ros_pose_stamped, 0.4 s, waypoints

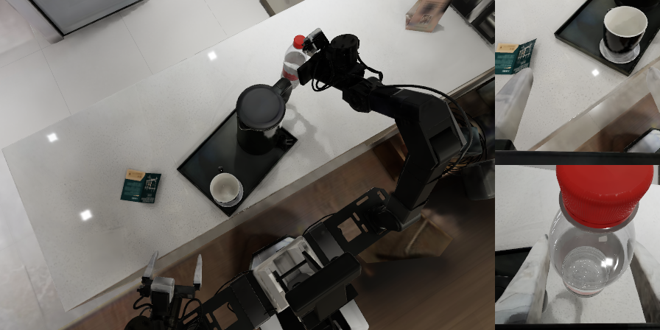R 518 -311 237, 86 17 -49, 18 -98 -1, 64. L 206 234 234, 74 -53 -41, -60 -80 -6, 101. Camera 174 56 955, 20 -12 -97, -51 -86 0
right_pose: {position: {x: 0.5177, y: -0.3108, z: 0.2371}, orientation: {x: -0.858, y: -0.078, z: -0.504, w: 0.051}}
right_gripper: {position: 0.0636}
left_pose: {position: {x: 0.2059, y: 0.2339, z: 0.2335}, orientation: {x: 0.791, y: -0.281, z: 0.523, w: 0.149}}
left_gripper: {position: 0.1010}

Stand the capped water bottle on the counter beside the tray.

right_pose: {position: {x: 0.4934, y: -0.3729, z: 0.1863}, orientation: {x: -0.854, y: -0.094, z: -0.507, w: 0.062}}
right_gripper: {position: 0.0232}
left_pose: {position: {x: 0.2476, y: 0.1854, z: 0.2008}, orientation: {x: 0.770, y: -0.377, z: 0.468, w: 0.216}}
